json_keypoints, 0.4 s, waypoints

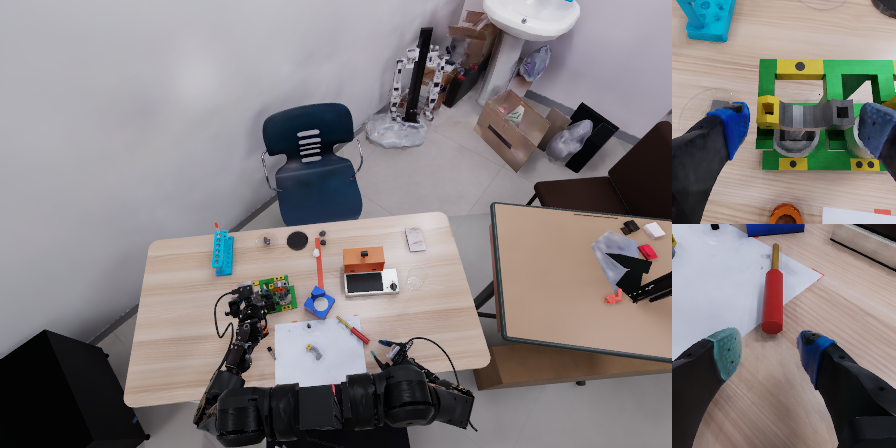R 175 -164 41, 69 65 -33, 69 -73 0, 35. L 371 215 129, 79 7 -61, 10 -100 1, 68. Camera -42 -37 1251, 50 -3 -87, -11 -99 -2
{"right": {"points": [92.7, -242.0, 80.3, 156.2, -144.3, 40.5, 194.1, -184.6, 40.5]}, "left": {"points": [276.6, 205.9, 202.6, 375.6, 170.7, 129.8, 367.0, 258.5, 129.1]}}

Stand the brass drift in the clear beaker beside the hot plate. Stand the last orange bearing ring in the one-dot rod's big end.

{"right": {"points": [97.6, -236.9, 75.5, 160.9, -138.7, 36.1, 199.4, -179.6, 36.1]}, "left": {"points": [266.5, 202.8, 211.1, 365.4, 168.3, 137.6, 355.9, 257.3, 137.4]}}
